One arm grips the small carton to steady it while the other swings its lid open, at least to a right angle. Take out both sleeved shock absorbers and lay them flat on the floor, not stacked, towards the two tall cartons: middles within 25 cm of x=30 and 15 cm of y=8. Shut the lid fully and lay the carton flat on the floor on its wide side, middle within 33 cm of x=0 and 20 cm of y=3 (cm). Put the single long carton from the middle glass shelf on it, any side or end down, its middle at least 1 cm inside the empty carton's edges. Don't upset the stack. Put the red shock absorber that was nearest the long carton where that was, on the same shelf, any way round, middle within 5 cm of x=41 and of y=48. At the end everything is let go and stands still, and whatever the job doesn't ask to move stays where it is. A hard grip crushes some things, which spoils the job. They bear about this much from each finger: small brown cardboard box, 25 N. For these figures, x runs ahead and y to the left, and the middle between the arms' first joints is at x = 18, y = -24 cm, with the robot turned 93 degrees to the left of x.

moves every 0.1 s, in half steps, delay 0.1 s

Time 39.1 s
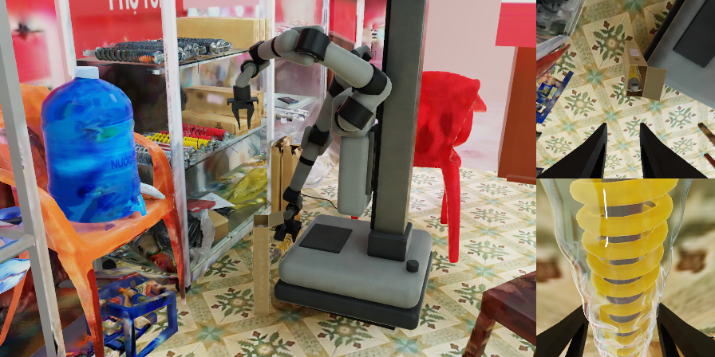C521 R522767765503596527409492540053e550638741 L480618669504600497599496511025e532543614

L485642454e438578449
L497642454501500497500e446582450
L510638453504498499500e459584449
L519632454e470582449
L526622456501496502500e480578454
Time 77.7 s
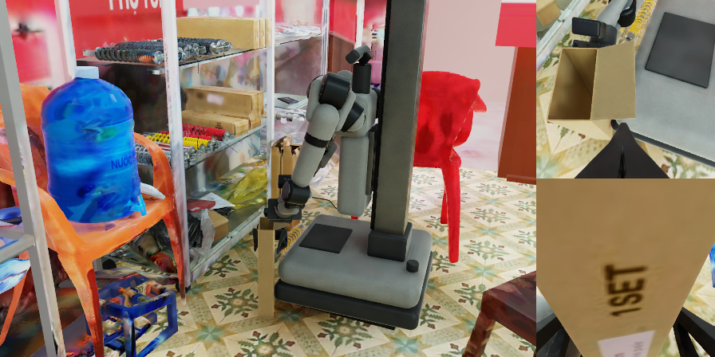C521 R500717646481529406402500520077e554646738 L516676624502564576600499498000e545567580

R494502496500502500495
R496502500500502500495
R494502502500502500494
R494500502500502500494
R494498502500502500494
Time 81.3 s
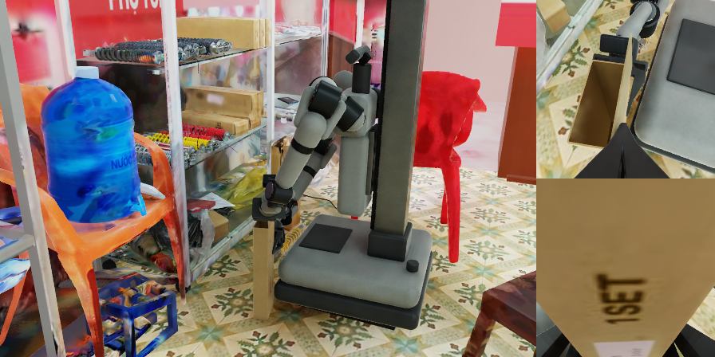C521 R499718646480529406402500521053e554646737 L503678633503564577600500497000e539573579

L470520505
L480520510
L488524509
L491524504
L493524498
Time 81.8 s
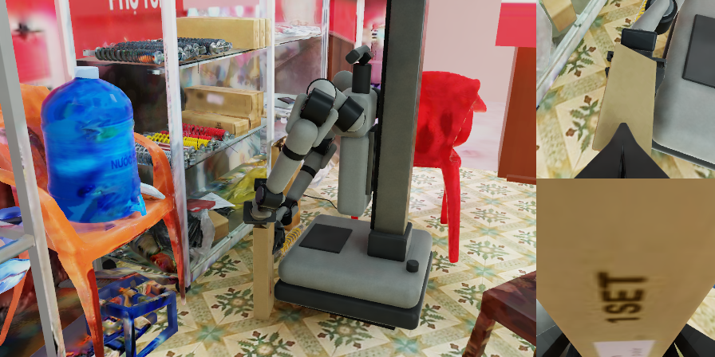C521 R499718646480529406402500521052e554646737 L497682634503564577600500496000e534577579

L495524498
L496520495
L497514493
L498510494
L498510494
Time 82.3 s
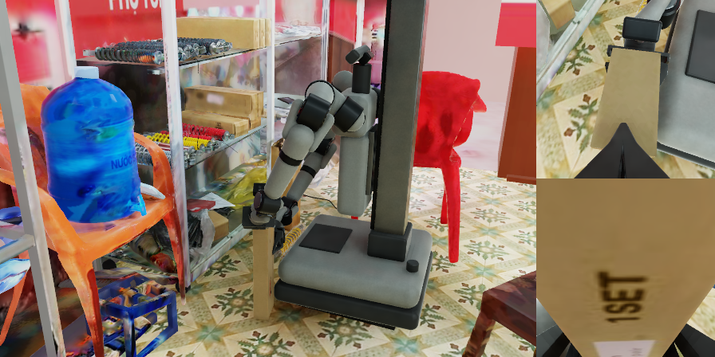C521 R499718645480529406402500521052e554646737 L496686634504563577600500496000e532580579

L498496494
L498480494
L497438499496500500500
L495402504
L483396524484502504500
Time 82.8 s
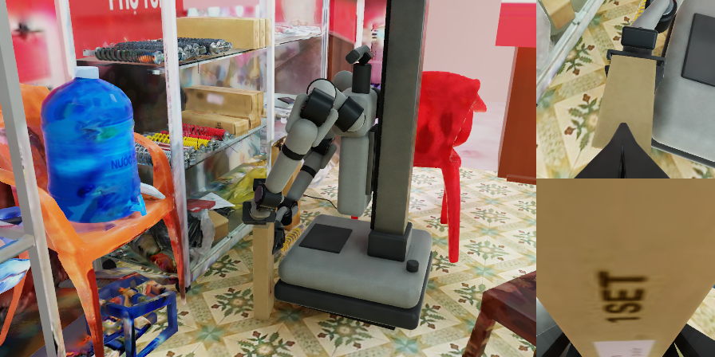C521 R499718645480529406402500521052e554646737 L496679634504564576600499495000e536575579

L478410536470504505500
L476412554466508507500
L472414556464510507500
L477422552464510505500
L478422555464510505500
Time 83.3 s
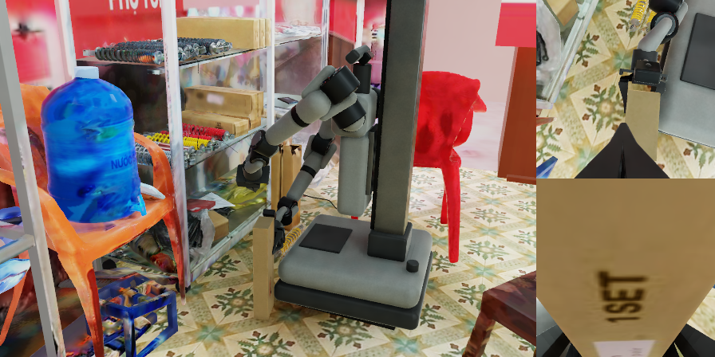C521 R499718645480529406402500521052e554646737 L491658644504582556600501491000e548563580

L479422562465512505500
L483420568467512504500
L485422568468510501500
L486424570468512501500
L486424570467514502500
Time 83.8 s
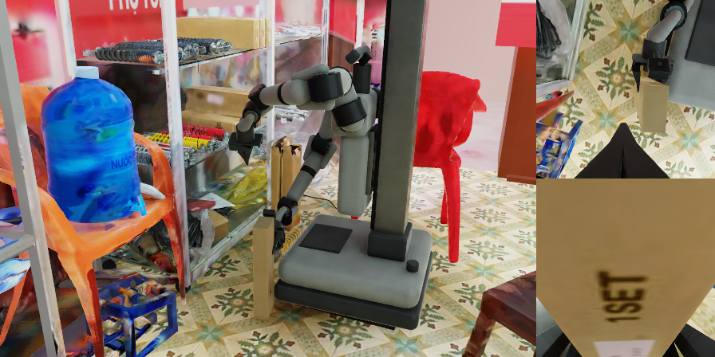C521 R499718645480529406402500521052e554646737 L484639657503596526599501484000e538564582

L483424568465512505500e415480580
L490452547482508503500e459470561
L495472521491504504500e490476530
L497484508
hold
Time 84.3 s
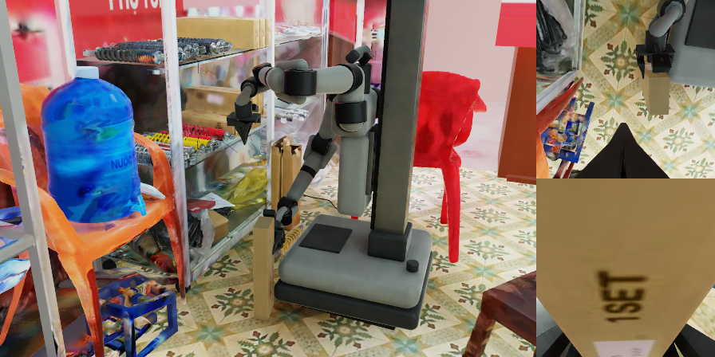C521 R499718645480528406402500521052e554646737 L482627668502600509597501476000e524563592

hold
hold
hold
hold
hold
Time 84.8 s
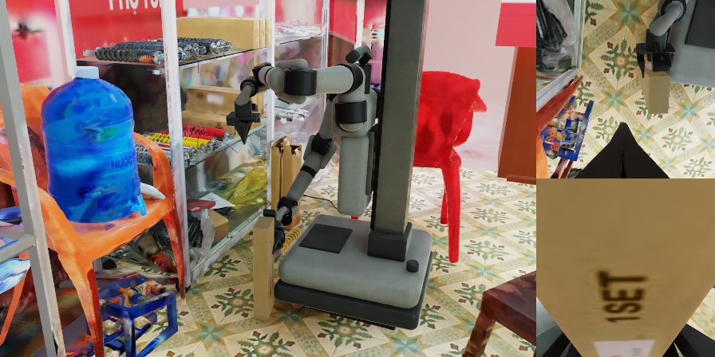C521 R499718645480528406402500521052e554646738 L482627667502600508597500477000e524563592

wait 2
R495482504
R490466506
R478446515
R469436525
R475456531494514496500
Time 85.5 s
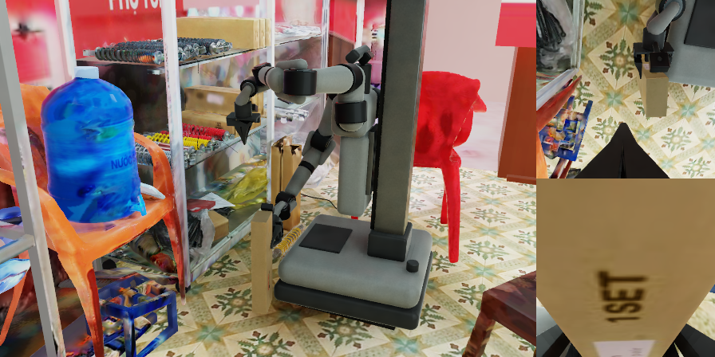C521 R497711647480528406402500521052e554644741 L482627667502600508597500477000e524563592

R488482535488528492500
R498502533482536487500
R499500530480538486500
R494494528479538489500
R490488530479538491500
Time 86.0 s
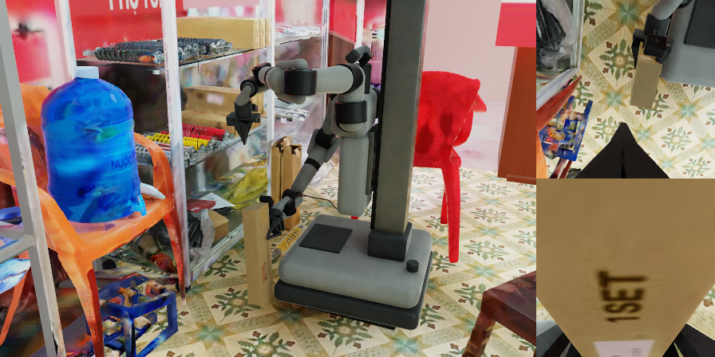C521 R494708655460521411411511543052e559643747 L482627667502600508597500477000e524563592

R491492531480536488500
R493494531480536488500
R489494532480536488500
R490494530478536487500
R491498527477534485500
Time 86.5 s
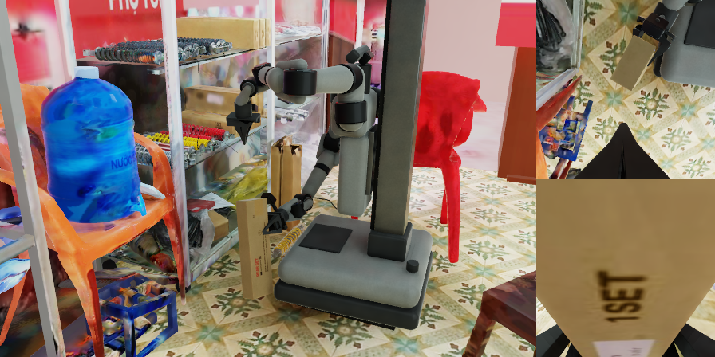C521 R492707663436513425429528565052e567647748 L482627667502600508597500477000e524563592

R491502527478534483500
R491502527478532483500
R490500530476532483500
R488502530476534483500
R490506530478532481500
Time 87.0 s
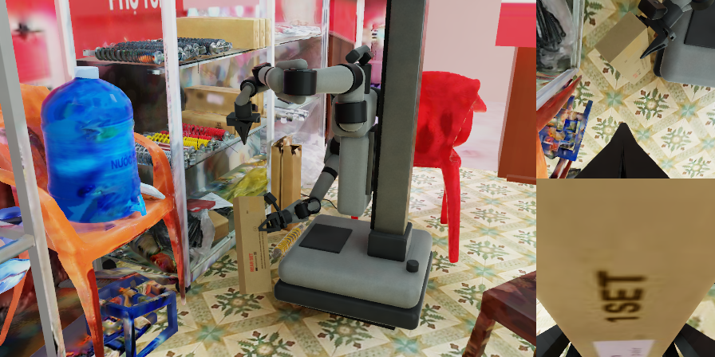C521 R489708670419512443455549574052e574652747 L482627667502600508597500477000e524563592

R490506525478530481500
R488508526478530481500
R488512526475530480500
R490512523474526478500
R489514521474526478500
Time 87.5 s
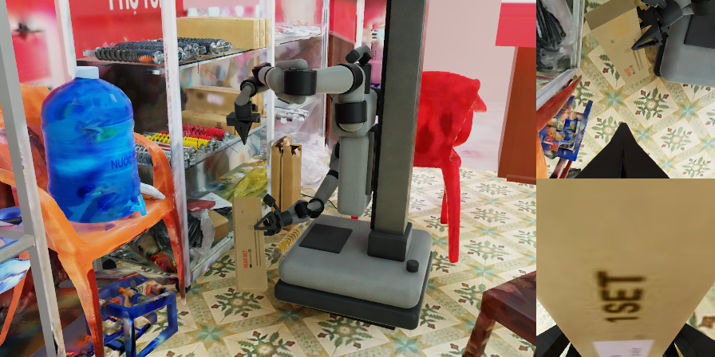C521 R487712677409518462484569571052e579655744 L482627667502600508597500477000e524563592

R489516521475524475500
R490520519475522473500
R489518515474522476500
R487522518475522475500
R489526511474518471500
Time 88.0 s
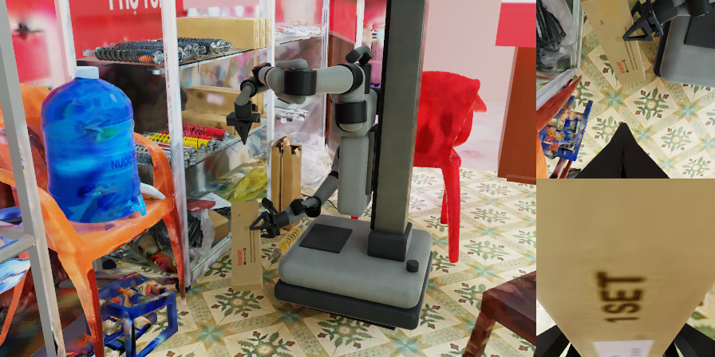C521 R485718684408532476514582555052e581657743 L482627667502600508597500477000e524563592

R485524506472514472500
R481524507472516472500
R483530506474514471500
R485530499474512471500
R483536500473510470500e468496495
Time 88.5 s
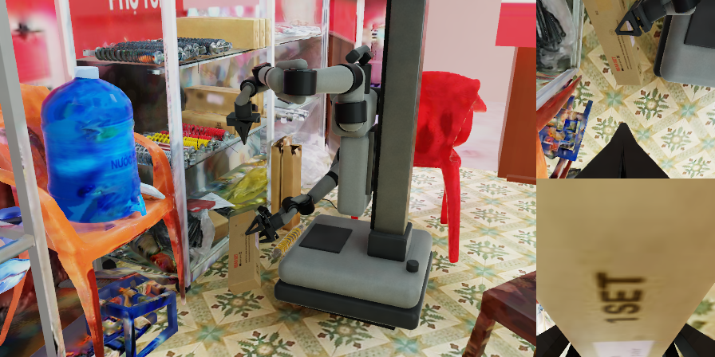C521 R482726687416550478542585533052e580658740 L482627667502600508597500477000e524563592

R485542501474510467500e460494496
R482544503477506468500
R478540493476504471500
R473540497477504468500
R478542498477504468500e441490480
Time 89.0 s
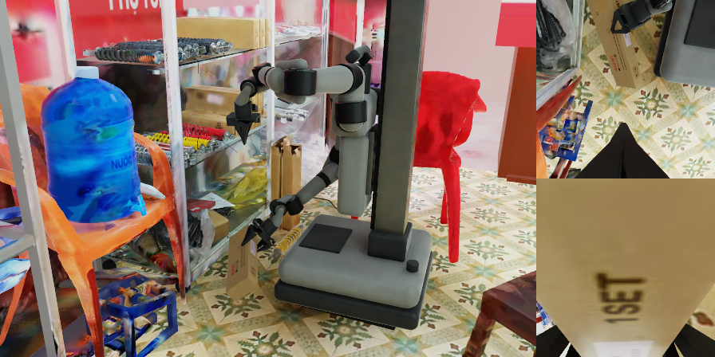C521 R480739687432568471567573512052e572658737 L482627667502600508597500477000e524563592

R481536495485502482500e451490478
R483528496495500498500
R489522494
R493518492
R492514495
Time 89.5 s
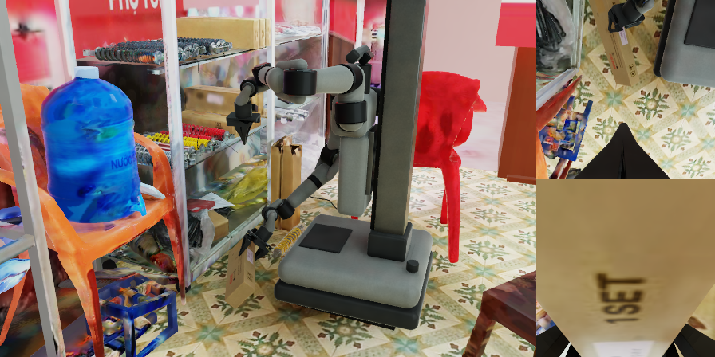C521 R478749687440573467576565506052e564658733 L482627667502600508597500477000e524563592

R493510492
R495508493
R495508493
R495508493
R495504493
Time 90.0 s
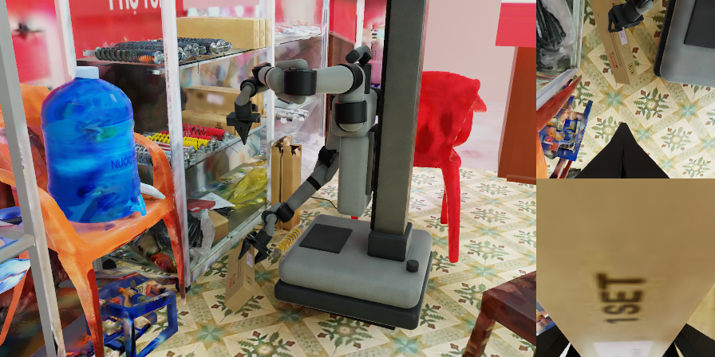C521 R478752687440573467576565506052e562658730 L482627667502600508597500477000e524563592

R493502494
R494504496
R496504495
R493498494
R493494494
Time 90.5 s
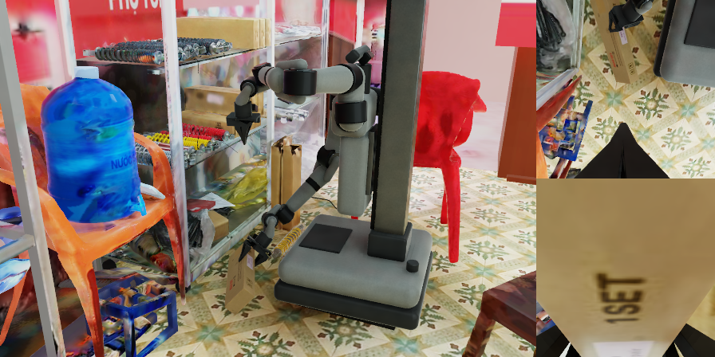C521 R478754687440573467576565506052e560658729 L482627667502600508597500477000e524563592

R494494496
R494496496
R497498497
R497496497
R499498496
hold
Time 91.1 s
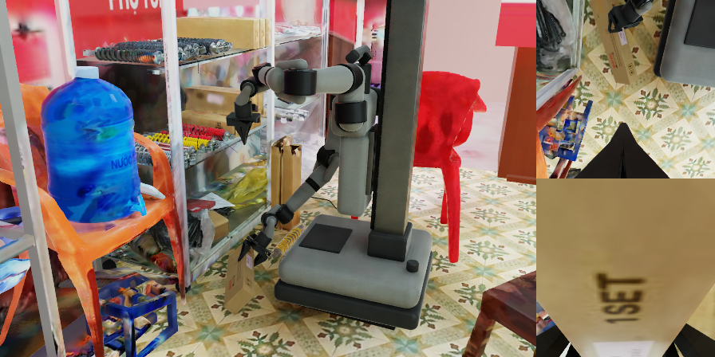C521 R477754687439572467575566505052e560658728 L482627667502600508597500477000e524563592

R502500499500500500519
R499500498500500500519
R503504501500500500530
R504504500500500500519
R511518502500500500511
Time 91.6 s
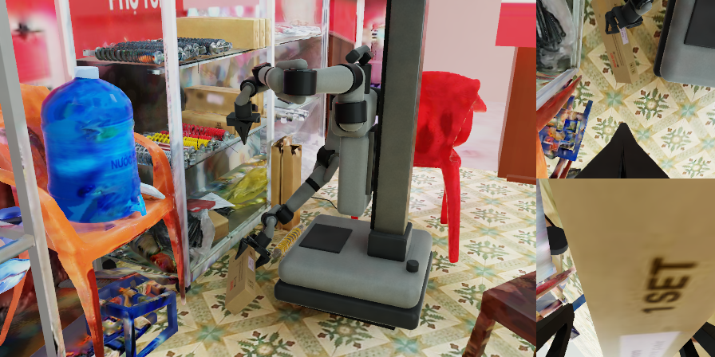C521 R477754687439572466575566505082e560658728 L482627667502600508597500477000e524563592

R518534502
R522542502
R519538499
R523520498
R533506498
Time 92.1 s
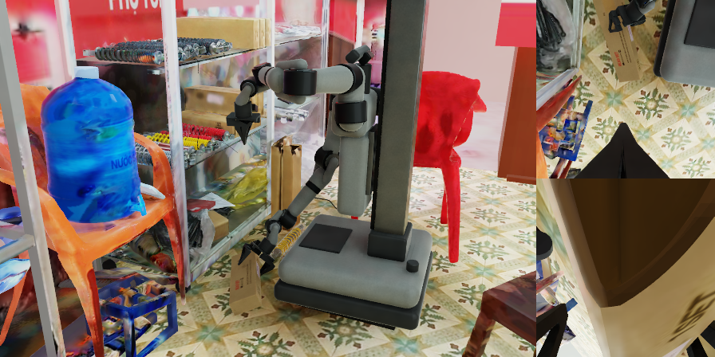C521 R481761687439572466575566505088e559658725 L482627667502600508597500477000e524563592

R541502501
R553510510
R549508509
R538500505
R523468504
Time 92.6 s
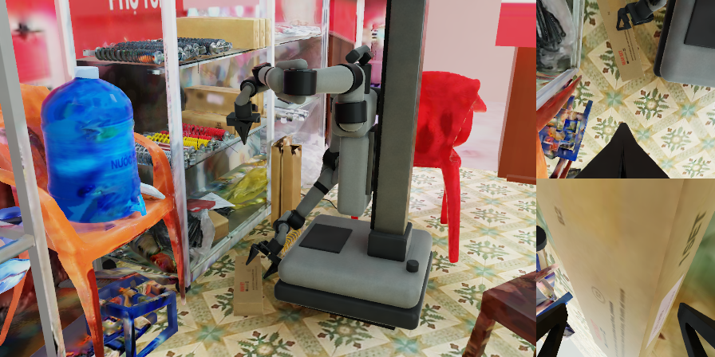C521 R489761687438571466574567505088e567660730 L482627667502600508597500477000e524563592

R514440503
R510428505
R512430508
R509462512
R505490509
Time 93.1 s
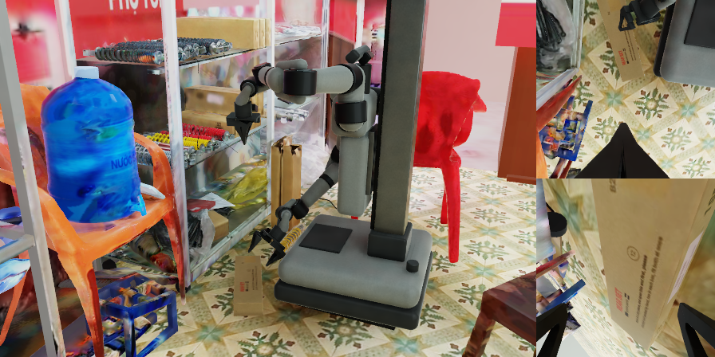C521 R490746687438570466574567505088e575658739 L482627667502600508597500477000e524563592

R508506505
R510506503
R510506503
R507506502
R505504502
